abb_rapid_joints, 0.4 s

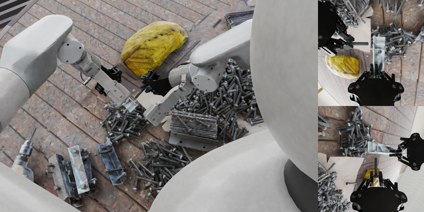R joints 104 19 -127 -105 23 30 9, 468 53 171, 53 47 -71, 47 53 71, 13. L joints -95 39 110 -76 -2 -34 -51, 502 137 163, 9 -40 -91, -35 84 -41, 3. Camera -12 181 811, 52 -18 -83, -33 -94 0
T_ROB_R: MoveAbsJ [104.3,19.4,-126.5,-105.5,22.5,30.3,8.6], vmax, fine, tool0;
T_ROB_R: g_MoveTo 13.4;
T_ROB_L: MoveAbsJ [-94.8,39.2,110.2,-76.4,-2.4,-34.3,-51.4], vmax, fine, tool0;
T_ROB_L: g_MoveTo 2.9;

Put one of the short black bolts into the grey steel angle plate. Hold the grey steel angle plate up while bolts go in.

T_ROB_R: MoveAbsJ [104.1,17.9,-125.7,-105.4,23.3,31.6,8.9], vmax, fine, tool0;
T_ROB_R: g_MoveTo 0.0;
T_ROB_L: g_MoveTo 0.0;
